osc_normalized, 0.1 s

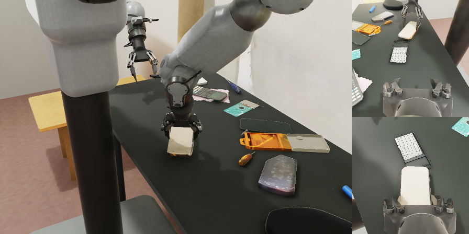R 249 -94 39, 20 36 -91, 86 -51 -1, 77. L 280 264 101, -12 -71 -70, -99 17 0, 76. Camera -190 -913 637, 40 78 -49, 89 -46 0

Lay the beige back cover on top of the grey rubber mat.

[0.015, 0.003, -0.001, -0.012, -0.005, 0.020, -0.47, 0.000, 0.000, 0.000, 0.000, 0.000, 0.000, -0.70]
